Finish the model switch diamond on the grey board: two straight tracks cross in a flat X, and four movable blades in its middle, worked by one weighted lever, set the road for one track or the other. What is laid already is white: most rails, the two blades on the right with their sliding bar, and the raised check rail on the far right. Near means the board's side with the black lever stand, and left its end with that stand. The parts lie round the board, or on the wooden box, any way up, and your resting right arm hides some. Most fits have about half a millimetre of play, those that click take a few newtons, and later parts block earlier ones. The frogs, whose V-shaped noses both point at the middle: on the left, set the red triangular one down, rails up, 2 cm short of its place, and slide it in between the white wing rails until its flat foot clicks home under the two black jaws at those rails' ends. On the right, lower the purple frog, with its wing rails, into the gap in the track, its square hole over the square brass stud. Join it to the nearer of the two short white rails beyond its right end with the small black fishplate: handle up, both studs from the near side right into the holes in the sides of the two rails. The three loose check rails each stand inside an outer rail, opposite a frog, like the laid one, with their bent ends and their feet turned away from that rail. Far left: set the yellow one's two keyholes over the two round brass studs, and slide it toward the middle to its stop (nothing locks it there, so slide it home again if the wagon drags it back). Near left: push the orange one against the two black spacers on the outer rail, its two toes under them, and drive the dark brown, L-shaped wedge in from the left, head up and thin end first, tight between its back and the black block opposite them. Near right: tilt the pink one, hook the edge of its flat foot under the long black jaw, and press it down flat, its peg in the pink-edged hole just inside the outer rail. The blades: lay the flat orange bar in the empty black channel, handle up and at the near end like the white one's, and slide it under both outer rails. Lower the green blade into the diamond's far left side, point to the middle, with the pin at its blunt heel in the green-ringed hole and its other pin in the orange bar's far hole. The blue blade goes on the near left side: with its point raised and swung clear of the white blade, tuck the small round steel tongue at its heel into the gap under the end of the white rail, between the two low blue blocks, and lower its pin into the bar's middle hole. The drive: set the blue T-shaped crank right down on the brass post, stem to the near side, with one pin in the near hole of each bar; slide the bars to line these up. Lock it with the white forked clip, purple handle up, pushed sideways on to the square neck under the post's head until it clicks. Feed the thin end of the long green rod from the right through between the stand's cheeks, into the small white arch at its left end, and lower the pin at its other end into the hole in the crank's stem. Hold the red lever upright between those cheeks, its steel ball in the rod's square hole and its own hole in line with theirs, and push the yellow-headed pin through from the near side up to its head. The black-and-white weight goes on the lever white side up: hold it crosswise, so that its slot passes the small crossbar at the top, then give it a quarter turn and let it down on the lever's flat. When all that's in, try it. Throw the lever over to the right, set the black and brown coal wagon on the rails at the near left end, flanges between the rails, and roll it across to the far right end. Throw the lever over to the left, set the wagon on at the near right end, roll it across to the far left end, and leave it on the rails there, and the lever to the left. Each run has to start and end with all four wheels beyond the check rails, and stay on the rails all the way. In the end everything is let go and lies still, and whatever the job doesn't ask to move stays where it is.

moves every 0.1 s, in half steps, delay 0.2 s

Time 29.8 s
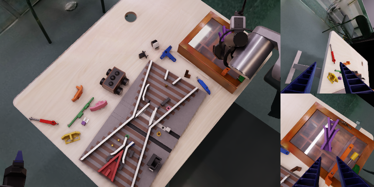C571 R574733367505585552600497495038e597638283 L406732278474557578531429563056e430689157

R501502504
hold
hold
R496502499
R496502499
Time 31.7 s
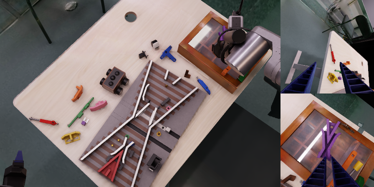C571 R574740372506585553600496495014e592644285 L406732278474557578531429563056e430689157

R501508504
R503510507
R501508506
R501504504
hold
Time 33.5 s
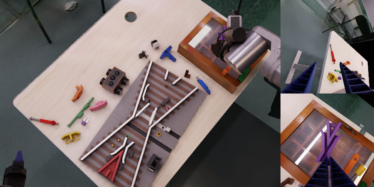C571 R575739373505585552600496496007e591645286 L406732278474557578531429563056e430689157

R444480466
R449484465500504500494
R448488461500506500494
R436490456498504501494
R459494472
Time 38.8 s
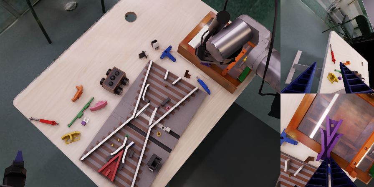C571 R559741361502596529599501488006e584647289 L406732278474557578531429563056e430689157

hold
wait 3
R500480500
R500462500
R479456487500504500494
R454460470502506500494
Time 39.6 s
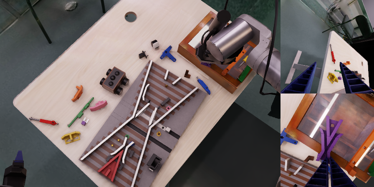C571 R560738360503596529599501488006e585646289 L406732278474557578531429563056e430689157

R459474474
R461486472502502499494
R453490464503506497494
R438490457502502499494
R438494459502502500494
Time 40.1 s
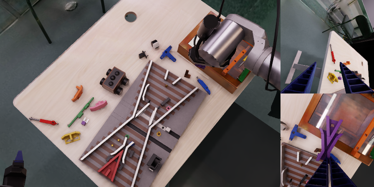C571 R550732353505595530598501481006e586643289 L406732278474557578531429563056e430689157

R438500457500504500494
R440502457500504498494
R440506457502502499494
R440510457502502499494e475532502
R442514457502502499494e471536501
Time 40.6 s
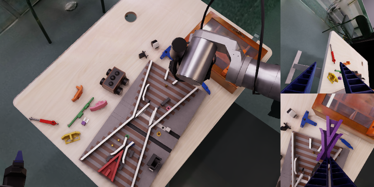C571 R535733342507595531597500477006e582646290 L406732278474557578531429563056e430689157

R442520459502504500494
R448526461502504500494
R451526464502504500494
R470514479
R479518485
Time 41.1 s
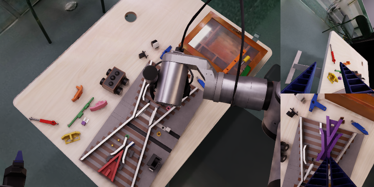C571 R521738332509594533596501473006e575654291 L406732278474557578531429563056e430689157

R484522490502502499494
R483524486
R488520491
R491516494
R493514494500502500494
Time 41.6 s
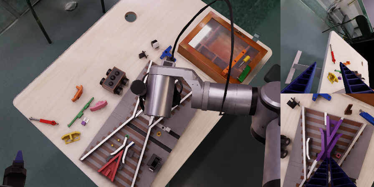C571 R516743328509594533596501472006e570658290 L406732278474557578531429563056e430689157

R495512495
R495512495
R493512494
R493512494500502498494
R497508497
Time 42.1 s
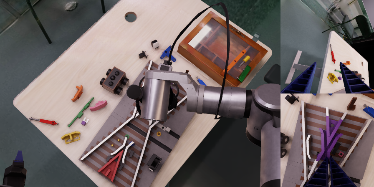C571 R514746327509594533596501471006e568660290 L406732278474557577531429563056e430689157

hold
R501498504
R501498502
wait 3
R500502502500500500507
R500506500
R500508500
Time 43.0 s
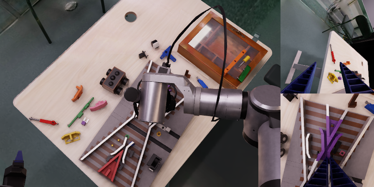C571 R514748326511594533595500470006e566661289 L406732278474557577531429563056e430689157

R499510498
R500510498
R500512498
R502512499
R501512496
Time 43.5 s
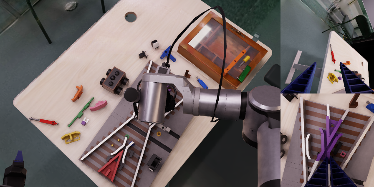C571 R513749327510594533596500470007e566661289 L406732278474557577531429563056e430689157

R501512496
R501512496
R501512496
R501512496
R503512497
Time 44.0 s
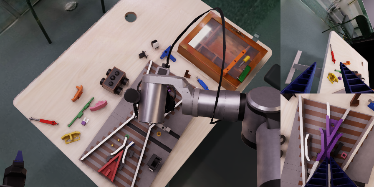C571 R513751327510594533595500470007e566662289 L406732278474557577531429563056e430689157

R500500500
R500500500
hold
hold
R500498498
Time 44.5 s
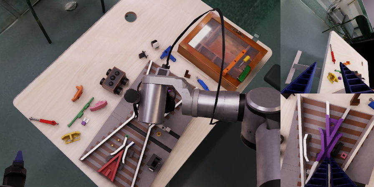C571 R514751327511594533596500471007e565662289 L406732278474557577531429563056e430689157

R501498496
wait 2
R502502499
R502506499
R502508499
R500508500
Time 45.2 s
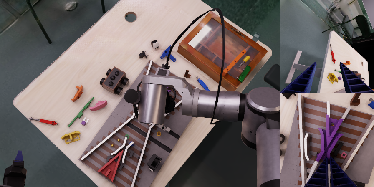C571 R514751326510594533596500471007e566662289 L406732278474557577531429563056e430689157

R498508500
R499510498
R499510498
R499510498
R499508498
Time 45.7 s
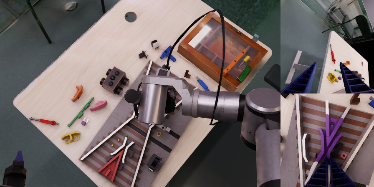C571 R514753326511594533595500470007e565663288 L406732278474557577531429563056e430689157

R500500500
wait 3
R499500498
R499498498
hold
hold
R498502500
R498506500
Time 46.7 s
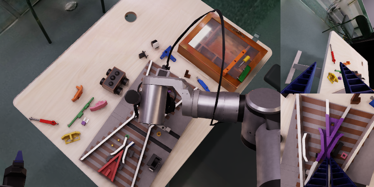C571 R514753326510594533596500471007e565663288 L406732278474557577531429563056e430689157

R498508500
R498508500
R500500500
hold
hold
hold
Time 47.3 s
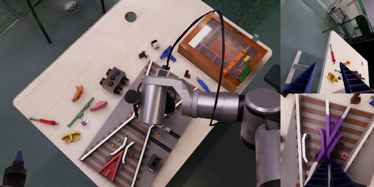C571 R514753326511594533596500470007e565663288 L406732278474557577531429563056e430689157

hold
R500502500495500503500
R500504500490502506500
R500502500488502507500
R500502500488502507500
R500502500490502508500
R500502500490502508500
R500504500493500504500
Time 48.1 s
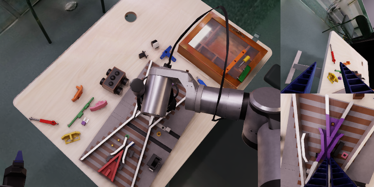C571 R514753326505597524595502470007e567662289 L406732278474557577531429563056e430689157

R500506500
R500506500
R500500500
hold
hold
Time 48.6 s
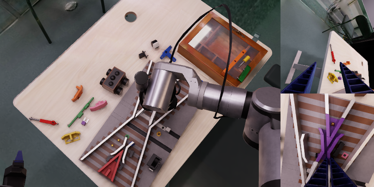C571 R514753326504598522595503469007e567662289 L406732278474557577531429563056e430689157

hold
R500500500500500500514
R500500500500500500511
R500500500500500500507
hold
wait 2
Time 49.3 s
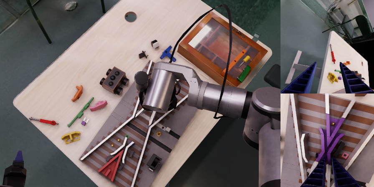C571 R513753326503598522595504469017e568661289 L406732278474557577531429563056e430689157

R501482496
R500464492
R493452503503492503500
R486448515507486506500
R486460532511478507507
R484472541515470508507
R484482552519470509510
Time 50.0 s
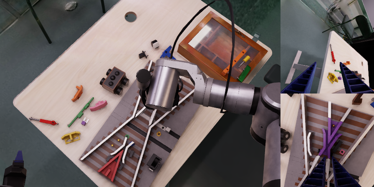C571 R513744328499597525598506479020e571657290 L406732278474557577531429563056e430689157

R484486558519470507507
R486492560518470504512
R488494567518472504509
R485496572519472505513
R486500575522474503509
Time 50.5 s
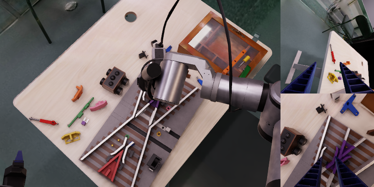C571 R509741343484591538599513509037e574655290 L406732278474557577531429563056e430689157

R485504571522474501508
R483508562520474501500
R491506539512486501500e493516494
R493508531512488501500e494518492
R488510532516484502500
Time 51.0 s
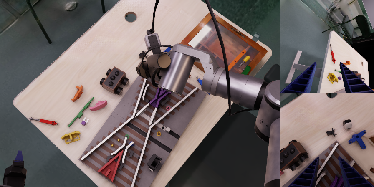C571 R506742359474583549594510533048e572656290 L406732278474557577531429563056e430689157

R494512534514484501500
R498510516506492499500
R499510512504496499500
R491512512506494501500
R492512515508494502500
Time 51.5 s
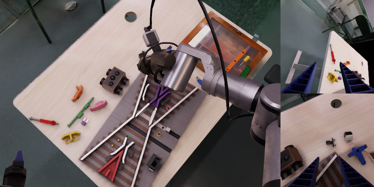C571 R504744365468578553590507544048e570659289 L406732278474557577531429563056e430689157

R495510511506494499500
R498512508504494499500
R496510509504494499500
R494508509504496501500
R494506507504496501500
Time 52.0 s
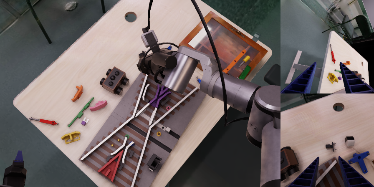C571 R504747368466576556587504549048e568661289 L406732278474557577531429563056e430689157

R495502503
R496500501
R494500499
R494500499
R494498499
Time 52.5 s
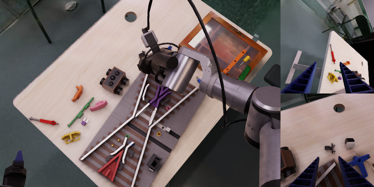C571 R503748369464575556586503550048e568661289 L406732278474557577531429563056e430689157

R496498499
R496498501
hold
hold
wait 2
R497506503500502500473
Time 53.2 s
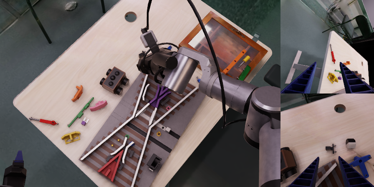C571 R503747369464574556586503550048e567661289 L406732278474557577531429563056e430689157

R494512509499502498473
R493514511499500496483
R494512515
R498512510500502498500
R496510509499502498500
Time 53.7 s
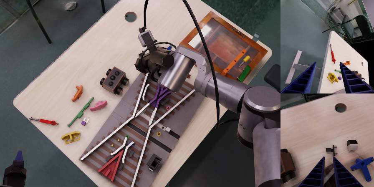C571 R501750371466575556586502550021e562662289 L406732278474557577531429563056e430689157

R494512509499502496500
R493512513
R496512509
R500510510499502496500
R501506506
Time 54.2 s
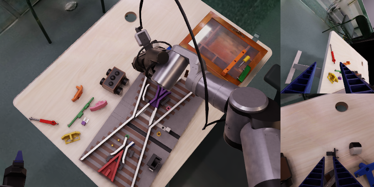C571 R500753373468576556587501549021e555663289 L406732278474557577531429563056e430689157

R497506505
R501510506
R497508505
R499502506
R499502504
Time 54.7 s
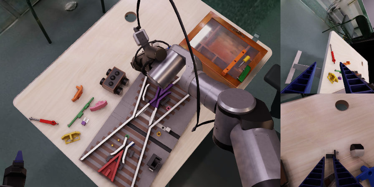C571 R499755375470577556587499549021e549664289 L406732278474557577531429563056e430689157

R500500502501500502478
R500500502500500502478
R504502501500500500486
R504500501500502500486
R500500498500500500486
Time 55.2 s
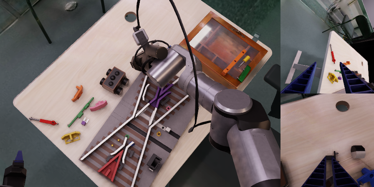C571 R499755375469577556587500549014e548664288 L406732278474557577531429563056e430689157

R504502499
R504504499
hold
hold
hold
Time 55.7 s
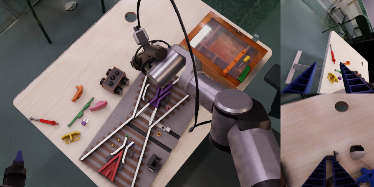C571 R499755375469577556587499549014e549664289 L406732278474557577531429563056e430689157

hold
R498480500
R498460500
R519446488500492492490
R534444469498486483490
R547456460497484479490
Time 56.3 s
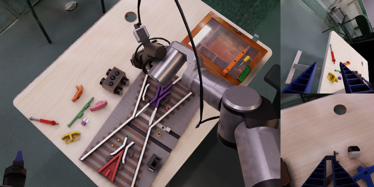C571 R500749374470577556587498550014e556660290 L406732278474557577531429563056e430689157

R544466455496484481490
R549476456496486481490
R551480457498486483490
R552484455498486483490
R556488454496486483490
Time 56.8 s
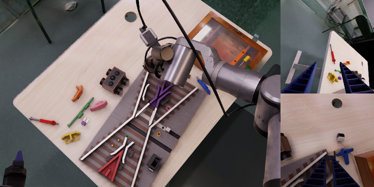C571 R513740364477583550578485560014e573651292 L406732278474557577531429563056e430689157

R554490453495486485490
R556494454495488485490
R557498452495488485490e545486484
R557500452495486485490e543486482
R558500454495488486490
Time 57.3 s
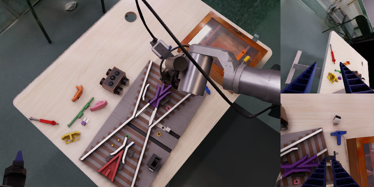C571 R528738352484588544568477570014e584645290 L406732278474557577531429563056e430689157

R556500456495488486490
R557508452495486485490
R557512452494486484490
R558514454494486484490
R558518456493486486490
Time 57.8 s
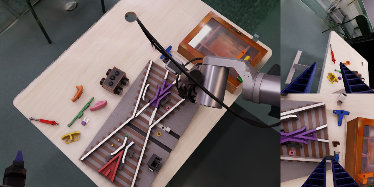C571 R542739340491592539555472579014e593640286 L406732278474557577531429563056e430689157

R556524456494484484490
R548522462495486486490
R533514475496492491490
R525516483497494493490
R520520486497494493490
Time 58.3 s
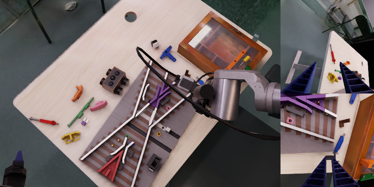C571 R554744330497594533543471586014e598638283 L406732278474557577531429563056e430689157

R520522484497494493490
R515518489497496495490
R512514493
R510512494499498498490e506512493
R510510494e506512493
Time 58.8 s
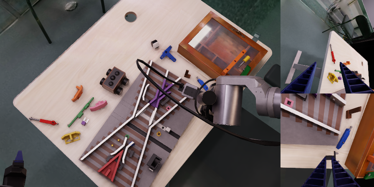C571 R558749327500595531538471588014e598639282 L406732278474557577531429563056e430689157

R507508496499498498490
R509508498499496498490
R507508497
R505504497
hold
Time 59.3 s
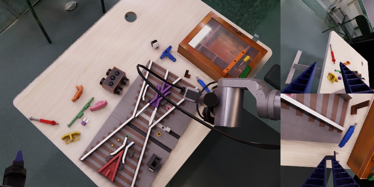C571 R560751325501596530535472589014e599640281 L406732278474557577531429563056e430689157

hold
hold
R500504502
R500510502
R500514500
R502514500
